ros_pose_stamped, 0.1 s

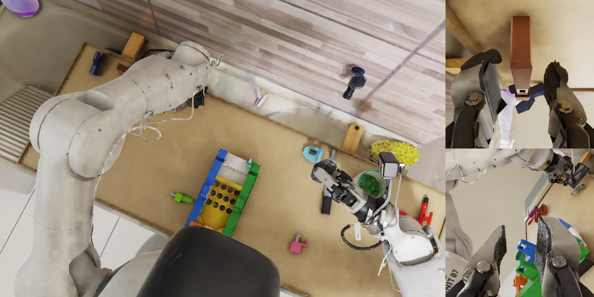R 397 -131 208, 24 96 15, 53 0 -85, 27. L 473 340 48, 0 52 -85, -100 2 0, 36. Camera 189 1 1060, 19 8 -98, 40 -91 0
right_pose: {position: {x: 0.3969, y: -0.1308, z: 0.2077}, orientation: {x: -0.644, y: -0.094, z: -0.293, w: 0.701}}
right_gripper: {position: 0.0266}
left_pose: {position: {x: 0.4735, y: 0.3401, z: 0.0478}, orientation: {x: -0.675, y: 0.687, z: 0.191, w: 0.191}}
left_gripper: {position: 0.0364}

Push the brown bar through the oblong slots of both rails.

right_pose: {position: {x: 0.3971, y: -0.1310, z: 0.2076}, orientation: {x: -0.644, y: -0.094, z: -0.293, w: 0.701}}
right_gripper: {position: 0.0271}
left_pose: {position: {x: 0.4736, y: 0.3394, z: 0.0470}, orientation: {x: -0.675, y: 0.687, z: 0.191, w: 0.191}}
left_gripper: {position: 0.0000}
